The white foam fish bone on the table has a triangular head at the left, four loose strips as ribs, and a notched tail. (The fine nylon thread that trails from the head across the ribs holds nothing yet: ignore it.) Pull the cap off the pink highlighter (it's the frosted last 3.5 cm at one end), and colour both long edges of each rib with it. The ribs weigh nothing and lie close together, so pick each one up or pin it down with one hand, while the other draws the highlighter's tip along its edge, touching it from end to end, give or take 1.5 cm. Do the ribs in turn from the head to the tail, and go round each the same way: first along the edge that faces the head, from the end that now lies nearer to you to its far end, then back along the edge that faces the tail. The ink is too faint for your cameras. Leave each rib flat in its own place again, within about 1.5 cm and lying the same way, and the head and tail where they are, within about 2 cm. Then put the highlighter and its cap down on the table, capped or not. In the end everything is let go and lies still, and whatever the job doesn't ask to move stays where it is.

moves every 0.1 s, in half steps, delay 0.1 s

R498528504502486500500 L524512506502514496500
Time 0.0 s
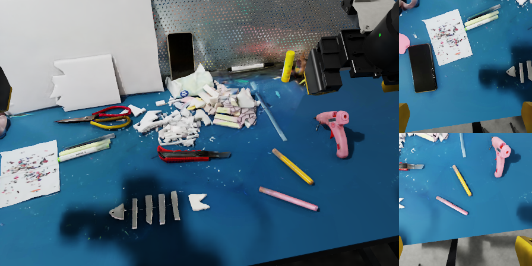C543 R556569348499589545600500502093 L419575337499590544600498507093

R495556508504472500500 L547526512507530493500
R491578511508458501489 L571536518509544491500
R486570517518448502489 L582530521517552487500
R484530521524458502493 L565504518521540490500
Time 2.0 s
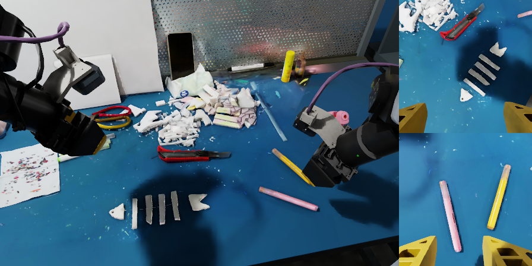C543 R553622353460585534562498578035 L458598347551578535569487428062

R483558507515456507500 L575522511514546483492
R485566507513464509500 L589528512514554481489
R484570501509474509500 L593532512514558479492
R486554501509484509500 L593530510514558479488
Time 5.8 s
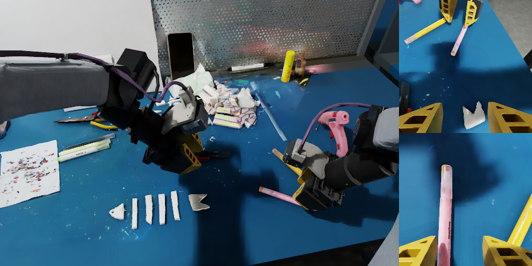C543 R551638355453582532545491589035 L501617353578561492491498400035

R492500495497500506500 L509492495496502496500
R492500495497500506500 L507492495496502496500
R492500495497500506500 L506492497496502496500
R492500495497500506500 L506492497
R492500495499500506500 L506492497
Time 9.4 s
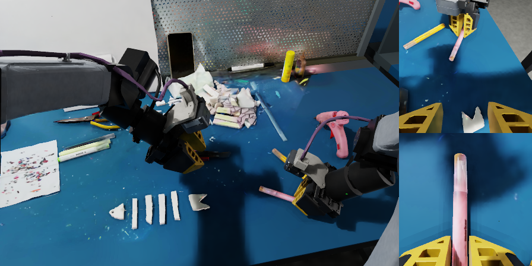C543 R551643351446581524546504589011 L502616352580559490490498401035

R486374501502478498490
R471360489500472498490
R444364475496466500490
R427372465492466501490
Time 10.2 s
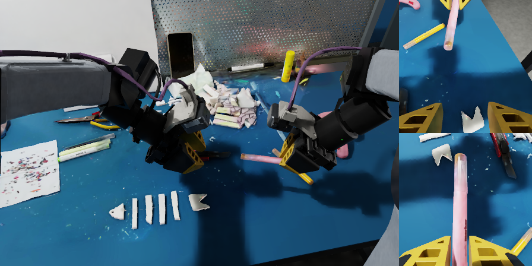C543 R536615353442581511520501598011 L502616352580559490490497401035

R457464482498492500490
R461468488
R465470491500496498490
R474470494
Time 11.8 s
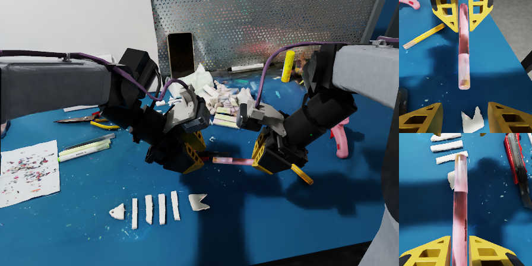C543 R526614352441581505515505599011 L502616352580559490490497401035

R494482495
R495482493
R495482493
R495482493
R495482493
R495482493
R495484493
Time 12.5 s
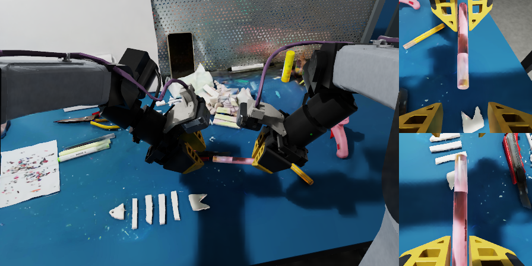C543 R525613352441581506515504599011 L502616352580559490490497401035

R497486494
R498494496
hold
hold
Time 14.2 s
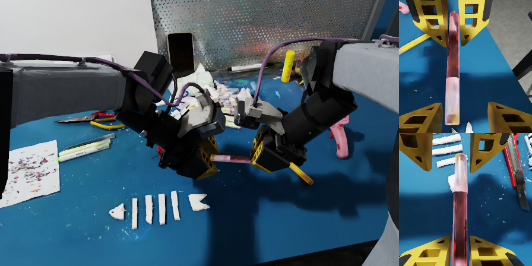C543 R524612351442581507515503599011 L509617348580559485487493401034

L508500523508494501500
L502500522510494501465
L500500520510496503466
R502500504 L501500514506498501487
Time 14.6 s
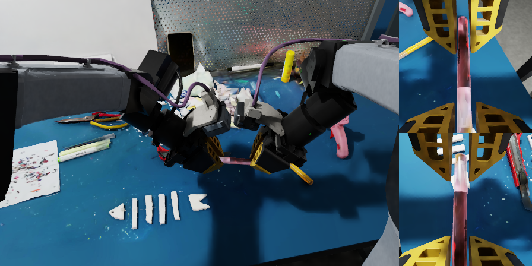C543 R524612350442581506515504599011 L511617350580559488488495401011

R501500506 L499500510504498500490
R501500506 L499500510504498500490
R502500504 L499500508504498500490
R510500505 L491500509
R518500504 L483500511
R528500503 L473500512
R536500501 L465498511
R546500500 L455500512
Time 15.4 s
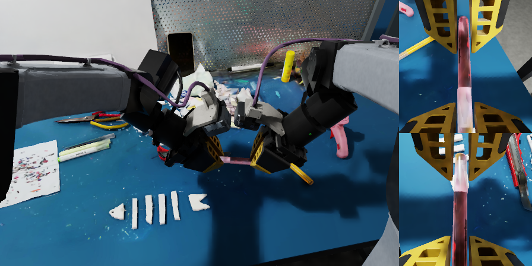C543 R525612351441581506515503599011 L511616350580559488488495401011

R554500499 L443502511
R553500495 L441500507
R545500490496496500490 L446500499
R539510485495494510490 L448500499
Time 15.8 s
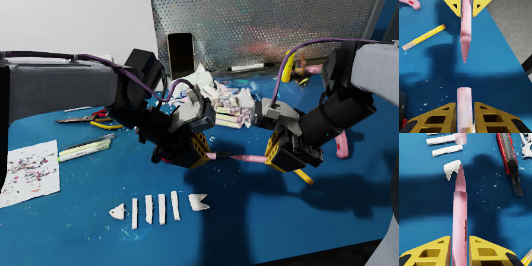C543 R533612351442581511518500598011 L503617353580559490491495401011

R538522483496492520490 L441502505
R526540480497492532490 L430514518505504507490
R508554473496492542490 L425524529505504512490
R494548473494492540490 L442526525505504512490
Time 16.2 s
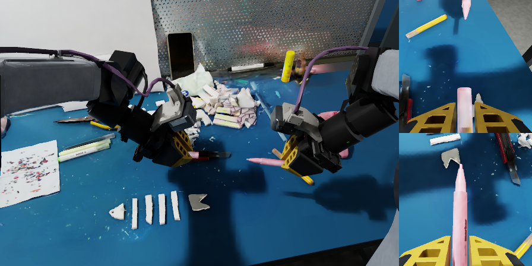C543 R539617349436576510517501598011 L494618356579560490491496400011

R491536485501492534490 L440540523505504516490
R490526495505494531490 L438552525504506520490
R493526493505496531490 L431558536506504525490
R493520493502498526490 L430570540506504527490
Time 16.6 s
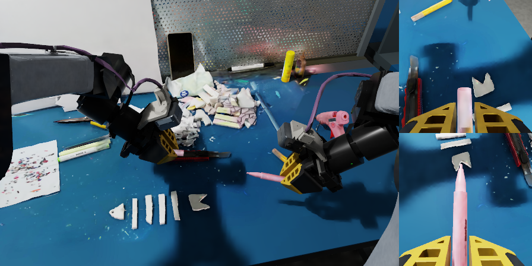C543 R539622347427568509514502599011 L486624362576565490491496401011

R494512497500498520490 L433574534505504529490
R494504499499498514490 L443566527504504524490
R494502497497500514490 L448570523504504522490
R494502497497500512490 L450576524504504522490
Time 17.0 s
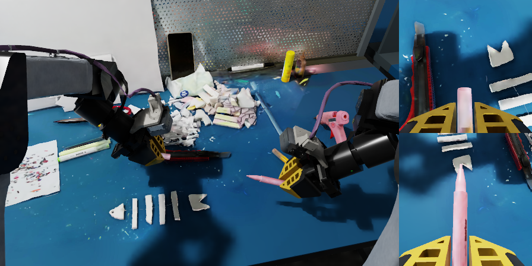C543 R539623347425565509513501599011 L479634367569572490491496401011

R494504497495500512490 L456576520504504518490
R496504496495500512490 L462576519505502514490
R496504496495500512490 L471560515507502509490
R496504496495500512490 L477550514509502507490
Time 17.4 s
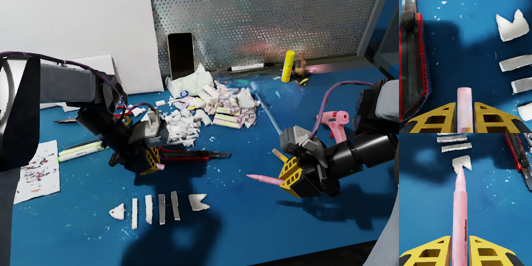C543 R539623347425565510513500599011 L475644368566575489490493401011

R496504496495502512490 L479536508507502507490
R496504496495502512490 L482530502505502507490
R494504495493502511490 L480526498503502506518
R495504493493502511490 L480524496501502506518
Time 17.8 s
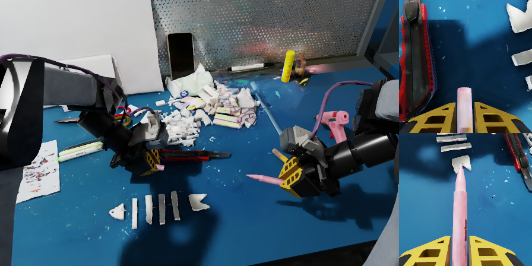C543 R539623348425565510513500599011 L475645370566575491490497401013

R495504493493502511490 L480526494501502506514
R495504493493502511490 L480524494501502508500
R495502493493502511490 L480524494501502508500
R495502493493502511490 L480524494501502506500
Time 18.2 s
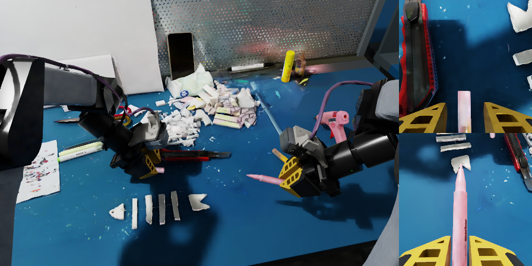C543 R539623348425565510513499599011 L475646370566575491490497401027

R495502493493502511490 L480512494501500506500
R495502493493502511490 L480500494499500506500
R495502493493502511490 L481476488501498512500
R495504491491500511490 L479452484500496518500
R497504492493500509490 L477434470501492532508
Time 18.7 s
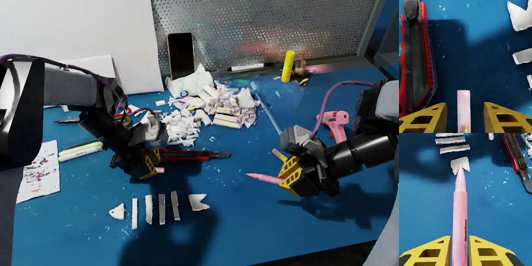C543 R539624348423563510514500599011 L474646370564576490490496401027

R497500490493500505490 L474416459504486545508
R497496490496500504490 L475418442507482555525
R497496490496500504490 L471440423503478558521
R497496490496500504490 L462474412498476562531
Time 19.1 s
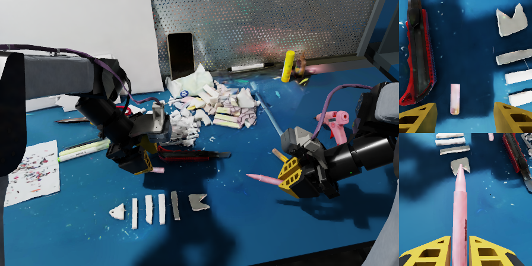C543 R539624348422562510514501599011 L474633364549587497495499400055

R499496492 L454498413498472564521
R497496492 L449518419500472566523
R497496492 L452522431504472563513
R497496492 L454514458508476549506
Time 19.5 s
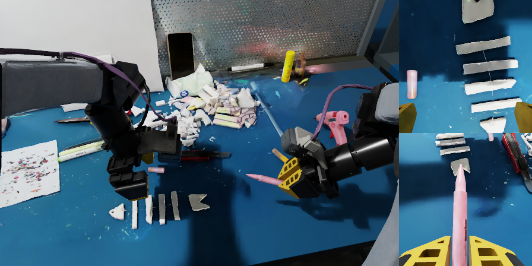C543 R539624348422562510514501599011 L471635350523597496504495400087

R497496492 L458516478511480539500
R499496492 L461516490513484531500
R499496492 L466516493514486525500
R499498492 L474512494514490521500
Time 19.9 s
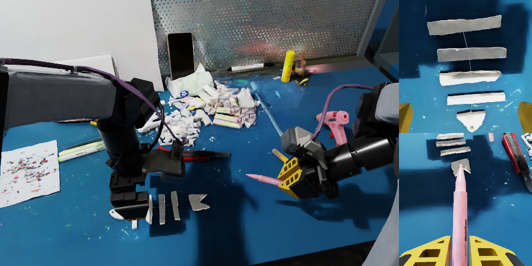C543 R538624348422562510514502599011 L468640345509599496511495401087

R499498494 L478504500515492517500
R499498494 L479502506515494513500
R499498494 L479504506515496509500
R499498494 L480508504513496509500
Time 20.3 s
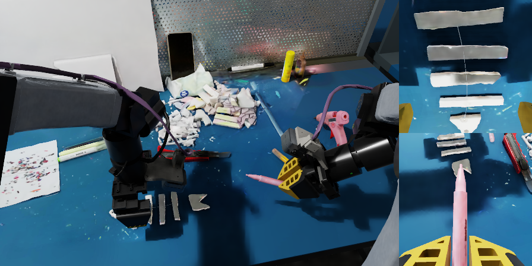C543 R538624347422562510514502599011 L468642344505600497514497401087

R499498494 L480508504511498509500
R498498496 L483506507511498507500
L483504507511498507500
L482502502509498509500
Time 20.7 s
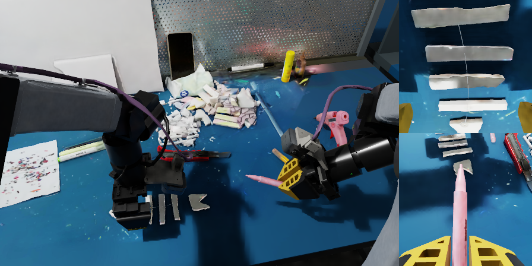C543 R538624347422561509514503599011 L467644344505600499514498401087

L482500502509498509500
L482498502509498509500
L482498502509498509500
L482498500507498509500
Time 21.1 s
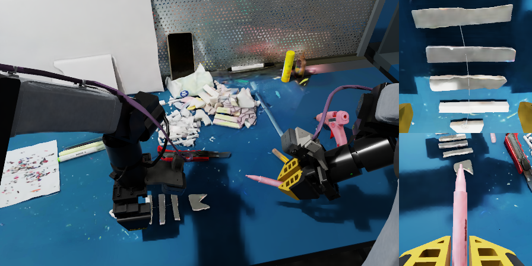C543 R538624347422561509514503599011 L467644345505600499514498401087

L482498500507498509500
L482498500507500509500
L482498500507500509500
L482498500507500509500
L482498500507500509500
L482498500507500509500
L484496501507500507500
L490492505508500505500
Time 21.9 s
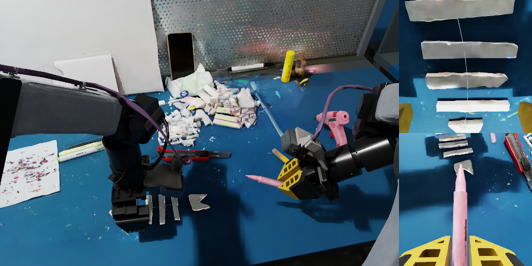C543 R538624347422561509514503599011 L466645344502600499514499401087

L495488508508500501500
L499488508506500501500
L499490506
L500490504
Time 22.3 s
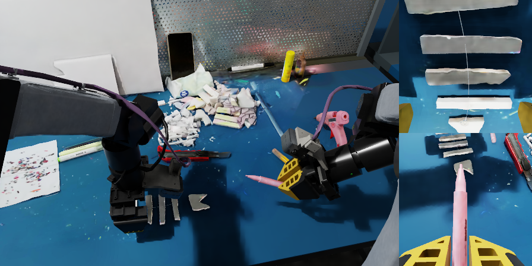C543 R538624347422561509514503599011 L465645344501600501514500401087

L500490504
L500490504
L500490504
L500490504
L500490502
L500492502
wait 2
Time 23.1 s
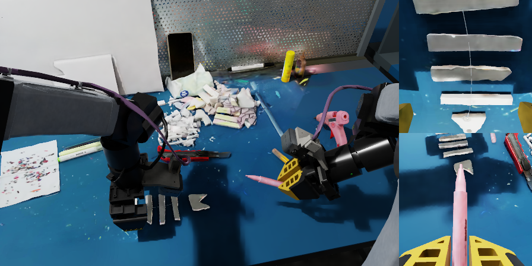C543 R538624347422561509514503599011 L465643345501600502515502401087

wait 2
L498506496
L499510492498498500500
L497514490496498500500
L499514490496496500500
L499516492494496501500
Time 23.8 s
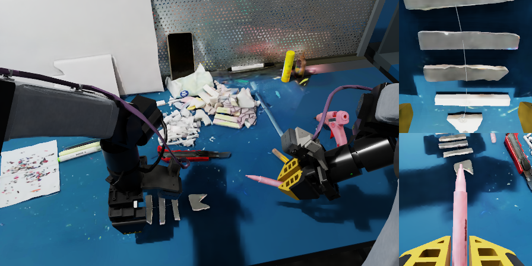C543 R538624347422561509514503599011 L465645343501600501515501401087

L499520492494496501500
L499524490492498501500
L497528488490498503500
L495534486488498505500
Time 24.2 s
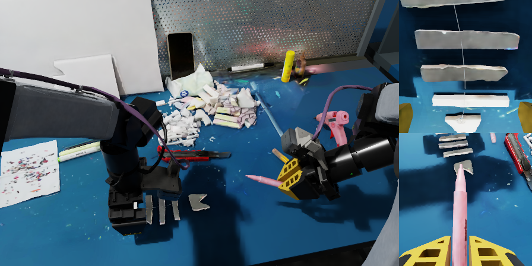C543 R538624347422561509514503599011 L464645343501600501515501401087

L495538486486498505500
L494544481484498505500
L494546481483498507500
L494544481483498507500
L494544481483498507500
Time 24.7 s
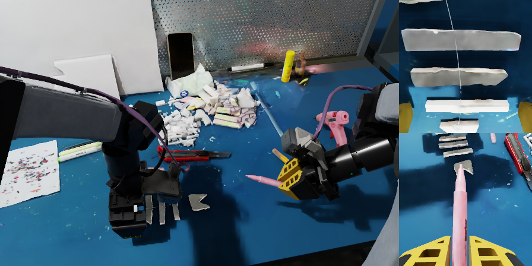C543 R538624347422561509514503599011 L464648342499600498515498401087

L494544481483498507500
L500500500500500500500
hold
L500500498
hold
L500500498498500500495
L500502498498500500495
L500502498498500500490
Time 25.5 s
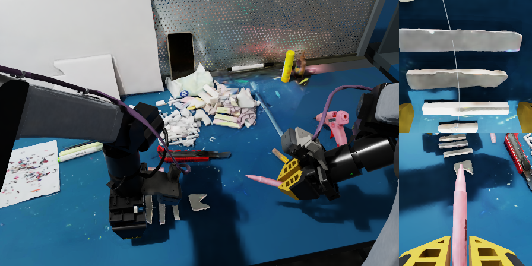C543 R538624347422561509514503599011 L464648342499600498515498401083

L500502498498500500490
L500502498498500500490
L500502498498500500490
L500502498498500500492
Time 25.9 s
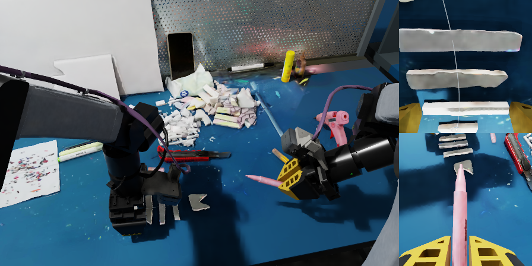C543 R538624347422561509514503599011 L464648342499600498515498401069

L500502498498500500495
L500502498498500500495
L500502498498500500495
L500482498498502496505
L502464500497502490500
L510436501498506476500
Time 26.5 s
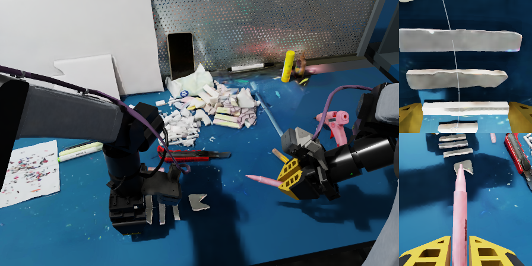C543 R538624347422561509514503599011 L464648342499600497515497401069

L520412506499510462500
L531398511502512450500
L543400512501514446500
L558410507499516444500
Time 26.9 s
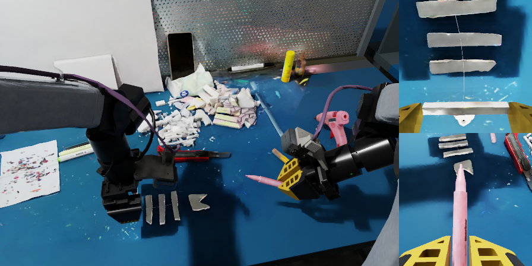C543 R538624347422561509514503599011 L467636344518598499512497401069

L568418506497518444500
R490508501 L576424507499516442500
R480516500 L583424513499516442500
R468528501 L589432516501516440500
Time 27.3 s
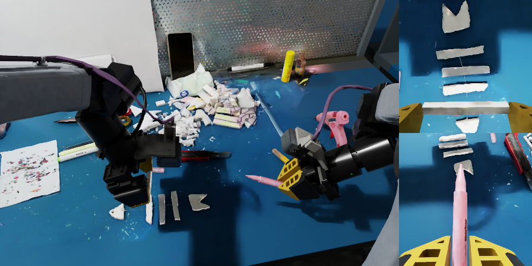C543 R538624347421561509514504599011 L477627346540591496505494400069

R457538504 L594438523501516440500
R459534510 L598458523499516440500
R468528517506504499490 L600470531501514440500
R482516520508504499490 L580482527502512452500
